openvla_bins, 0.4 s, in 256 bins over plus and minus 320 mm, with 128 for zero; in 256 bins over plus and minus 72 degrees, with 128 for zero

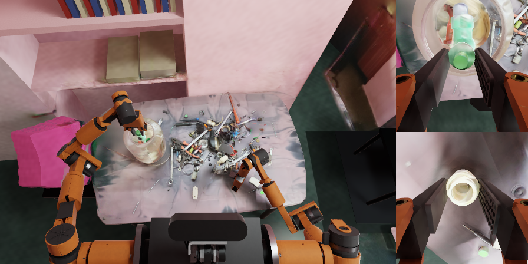R 198 270 1447, -1 43 90, 50 -78 38, 33. L -258 2 1232, -1 36 93, 100 1 1, 29. Camera 1453, 0 -43 -90

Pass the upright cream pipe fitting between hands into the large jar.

127 126 125 128 128 128 1 128 129 136 128 128 128 0
